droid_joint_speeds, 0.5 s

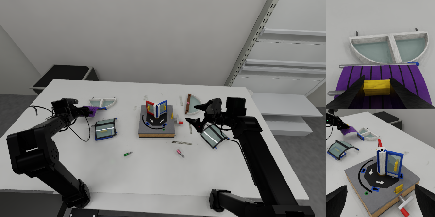R joints 2 76 74 -40 -51 -31, 326 -177 253, 50 77 -39, 84 -55 -1, 87. L joints 24 100 62 3 23 14, 463 442 85, 83 -6 -55, -5 -100 3, 30. Camera -59 -33 739, 64 -1 -77, 2 -100 3

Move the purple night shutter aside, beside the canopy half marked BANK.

[0.00, 0.00, 0.00, 0.00, 0.00, 0.00, 0.00, 0.19, 0.10, -0.19, 0.31, 0.15, 0.10, 1.00]
